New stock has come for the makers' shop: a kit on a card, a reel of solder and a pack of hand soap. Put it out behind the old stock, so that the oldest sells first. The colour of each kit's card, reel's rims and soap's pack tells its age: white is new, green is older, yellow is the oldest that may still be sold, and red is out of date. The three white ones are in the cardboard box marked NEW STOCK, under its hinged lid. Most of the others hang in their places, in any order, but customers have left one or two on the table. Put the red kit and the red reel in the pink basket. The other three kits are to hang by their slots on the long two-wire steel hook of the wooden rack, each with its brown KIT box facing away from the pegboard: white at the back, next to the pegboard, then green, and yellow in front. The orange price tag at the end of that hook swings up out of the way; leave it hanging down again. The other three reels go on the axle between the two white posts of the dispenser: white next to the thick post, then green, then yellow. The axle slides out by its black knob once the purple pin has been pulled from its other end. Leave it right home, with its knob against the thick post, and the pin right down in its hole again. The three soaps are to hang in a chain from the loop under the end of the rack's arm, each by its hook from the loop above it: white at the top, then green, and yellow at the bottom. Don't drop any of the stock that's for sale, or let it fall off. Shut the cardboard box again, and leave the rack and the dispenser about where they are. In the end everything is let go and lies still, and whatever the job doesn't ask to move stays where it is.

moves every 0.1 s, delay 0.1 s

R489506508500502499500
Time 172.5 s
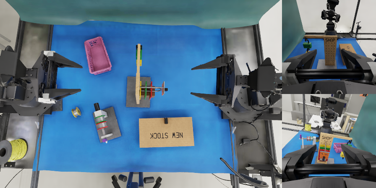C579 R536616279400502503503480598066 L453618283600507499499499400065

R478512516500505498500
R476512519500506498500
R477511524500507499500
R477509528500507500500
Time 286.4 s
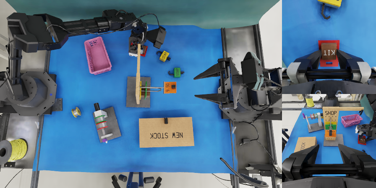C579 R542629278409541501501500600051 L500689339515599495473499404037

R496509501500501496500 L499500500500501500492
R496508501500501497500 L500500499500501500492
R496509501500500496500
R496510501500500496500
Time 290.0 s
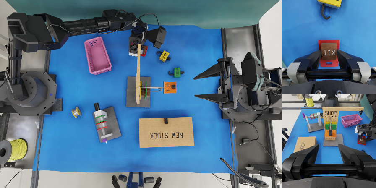C579 R542628278409541501501500600051 L500689339515599495472499404037

R496509502500501496500 L495469507498504501490
R496510502500501496500 L487460517496510501490
R496510502500501496500 L481456527495515499490
R496510502500501496500 L469459526497517499490
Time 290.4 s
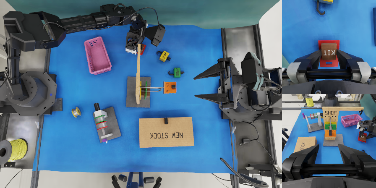C579 R542629278409541501501499600051 L495681341510599488459493409037

R496509502500501496500 L462461519500518499490
R496509501500501496500 L462469503504517499490
R496509501499500496500 L463479490507516499490
R496509500500500497500 L471487489507512499490
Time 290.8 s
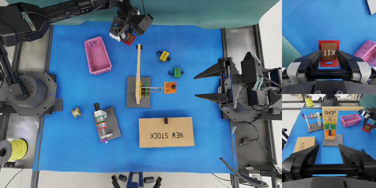C579 R542629278409541501501499600051 L481671345507599489440495420037

R496509501499501497500 L473489485506512498490
R495508501500501497500 L471491481504514498490
R496509501500500496500 L475491482503513498490
R496510500500500496500 L475492481501515498490
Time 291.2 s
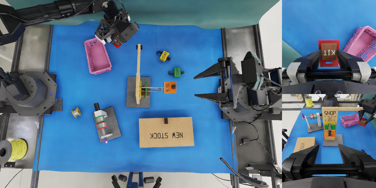C579 R542628278409541502502499600051 L471667339508599493428501431037

R496509501499501496500 L472491479500517498490
R496509501500501496500 L478493482499513498490
R496509501500501496500 L479497479500511500490
R496509500500500496500 L479501474501512502490
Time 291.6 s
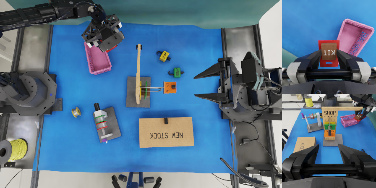C579 R542629278409541502502500600051 L462664333508599492417502445037

R496508500500500497500 L480503473501513502490
R496509501500500496500 L485506474502512502490
R496509501500500496500 L488509479503508502490
R496509501500500497500 L490510483503506502490
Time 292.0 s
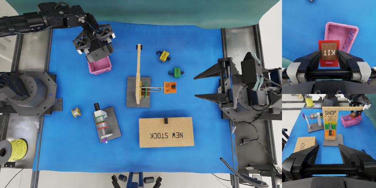C579 R542629278409541501501499600051 L455665324505600495410502457037

R495508502499501497500 L493509486503505502490
R496508502499501497500 L495509489502504502490
R496509503500501496500 L496508491501503502490
R496509503500501496500 L496508492
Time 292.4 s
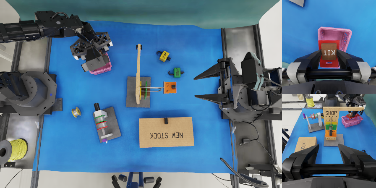C579 R542628278409541501501500600051 L453667320504600498407503463037

R496509503500501496500 L496506492501501501490
R496508502500501497500 L497506492501502501490
R496509502500501496500 L497507492
R496508502500501497500 L498506494
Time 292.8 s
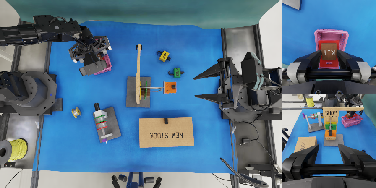C579 R542629278409541501501500600051 L452668317504600499406503466037

R496508502500501497500 L499505498
R496508502500501497500 L499504499
R496509501499501496500 L500504500
R496509501499501496500 L500504499
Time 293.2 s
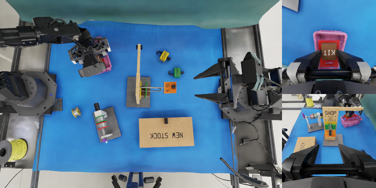C579 R542629278409541502501499600051 L451668317504600500406503466037

R496509501500501496500 L500504500
R496509501500501496500 L500504500
R496509500500500497500 L500504500
R496509500500500496500 L500504499
